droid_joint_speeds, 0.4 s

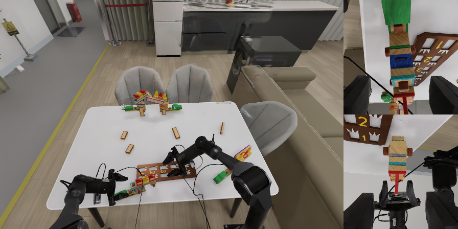R joints 25 107 -73 59 66 69, 270 25 162, -22 77 -60, -96 -29 -3, 51. L joints 27 77 -33 -45 66 -50, 208 236 115, 21 -61 -77, 97 21 10, 60. Camera -68 23 907, 69 -3 -72, -5 -100 0

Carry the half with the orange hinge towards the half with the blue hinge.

[-0.10, -0.16, 0.05, -0.55, 0.04, 0.15, 0.24, -0.07, -0.08, -0.07, 0.18, -0.05, 0.22, 0.25]
